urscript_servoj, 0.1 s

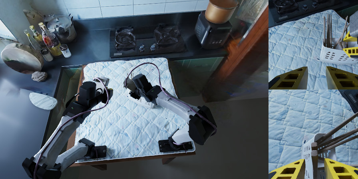R joints 38 77 59 -24 4 -26, 312 -29 207, 62 41 -67, 75 -55 36, 24. L joints -29 52 55 -32 2 -3, 267 106 291, 75 -44 -50, -48 -87 6, 23. Camera -190 -18 958, 55 -2 -83, -8 -100 -3
servoj([0.6657, 1.3392, 1.0251, -0.4238, 0.0649, -0.4493]) # right
rq_move(189) # right
servoj([-0.5070, 0.9110, 0.9599, -0.5668, 0.0308, -0.0492]) # left
rq_move(192) # left

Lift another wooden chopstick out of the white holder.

servoj([0.6665, 1.3470, 1.0303, -0.4163, 0.0647, -0.4514]) # right
rq_move(191) # right
rq_move(190) # left
